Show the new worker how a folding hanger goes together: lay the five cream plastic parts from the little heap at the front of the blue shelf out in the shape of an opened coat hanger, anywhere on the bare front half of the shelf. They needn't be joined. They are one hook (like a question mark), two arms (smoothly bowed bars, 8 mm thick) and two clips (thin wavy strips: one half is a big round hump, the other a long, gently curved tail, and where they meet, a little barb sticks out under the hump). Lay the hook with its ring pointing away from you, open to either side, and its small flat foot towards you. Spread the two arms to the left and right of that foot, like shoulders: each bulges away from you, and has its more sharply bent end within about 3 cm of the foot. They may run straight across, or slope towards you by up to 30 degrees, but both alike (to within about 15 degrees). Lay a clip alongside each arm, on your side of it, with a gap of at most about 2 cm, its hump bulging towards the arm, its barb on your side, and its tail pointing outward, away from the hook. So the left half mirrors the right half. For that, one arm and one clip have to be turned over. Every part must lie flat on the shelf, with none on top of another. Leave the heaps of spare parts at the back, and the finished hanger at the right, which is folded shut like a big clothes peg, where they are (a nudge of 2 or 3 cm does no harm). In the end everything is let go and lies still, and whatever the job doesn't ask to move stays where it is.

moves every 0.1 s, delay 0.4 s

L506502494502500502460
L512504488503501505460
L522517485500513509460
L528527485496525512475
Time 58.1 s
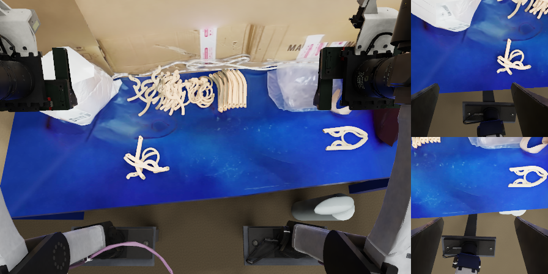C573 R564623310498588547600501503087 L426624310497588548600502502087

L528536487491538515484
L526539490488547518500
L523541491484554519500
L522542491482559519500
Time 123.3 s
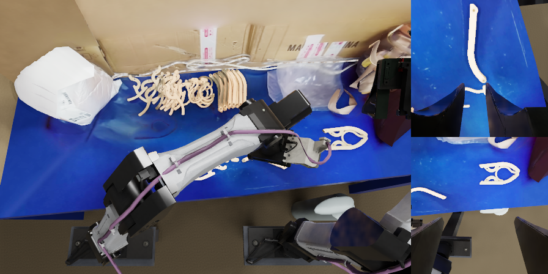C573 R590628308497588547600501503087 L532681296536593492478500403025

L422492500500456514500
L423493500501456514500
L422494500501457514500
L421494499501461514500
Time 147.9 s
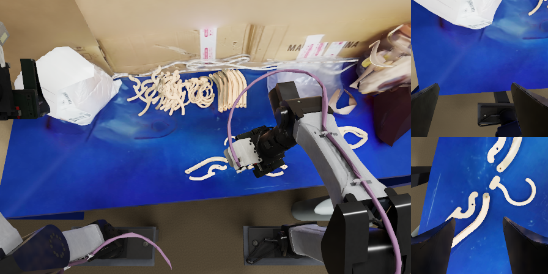C573 R534677293452586484460495592066 L411628308498588547600501502087

R545455509499557497500
R544455509500560499500
R543455510502561501500
R543460511500561503500
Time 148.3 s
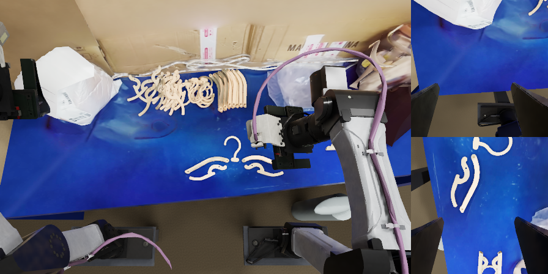C573 R548661298456589508504493600087 L411628308498588547600501502087

R544466513498561505500
R544465511499560506500
R544463508499559507500
R545458507502553506500
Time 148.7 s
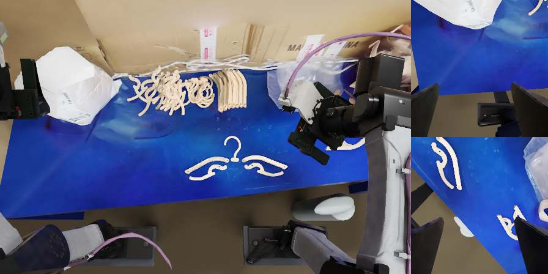C573 R562649301469590531559492581087 L411628308498588547600501502087

R545456507504547506500
R537461509504534507500
R528466510504524508500
R520474508504513505500
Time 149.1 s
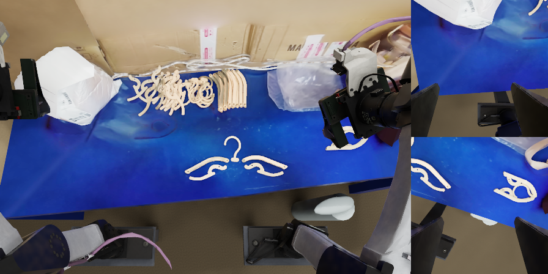C573 R577637304487589544593495535087 L411628308498588548600501502087

R515479506504507503500
R507494502500504502500
R502507501496503501500
R500509500496503501500
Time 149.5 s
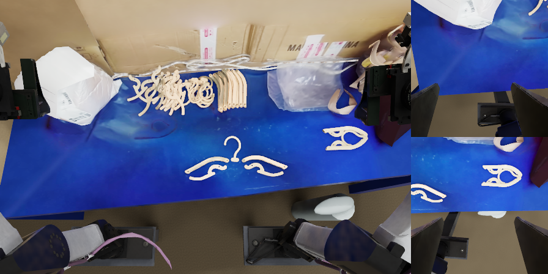C573 R588627307497587549600499508087 L411628308498588548600501502087

R501507499497503501500
R500503500
hold
hold
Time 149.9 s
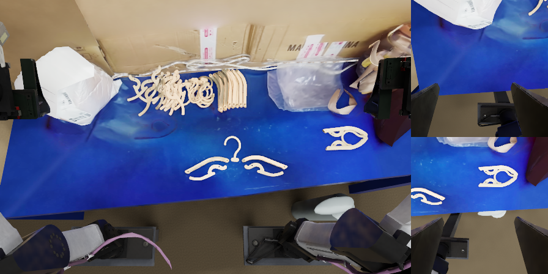C573 R590627307497588548600501505087 L411628308498588548600501502087

hold
hold
hold
hold
hold
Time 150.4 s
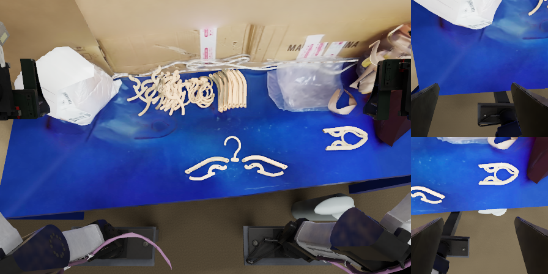C573 R590628307497588547600501505087 L411628308498588548600501502087

hold
hold
hold
hold
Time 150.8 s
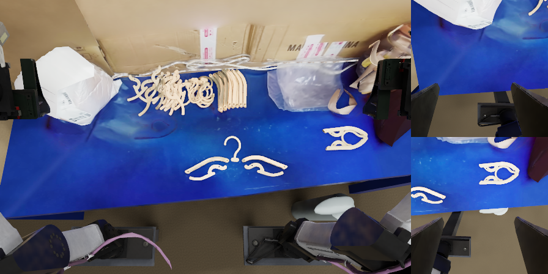C573 R590628307497588547600501503087 L411628308498588548600501502087

hold
hold
hold
hold
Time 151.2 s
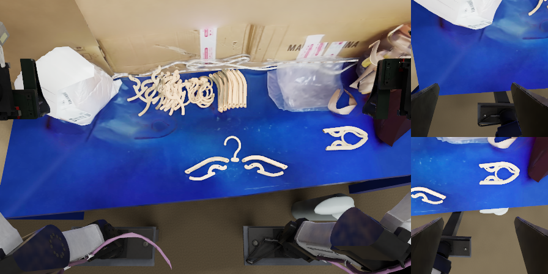C573 R590628307497588547600501503087 L411628308498588548600501502087

done
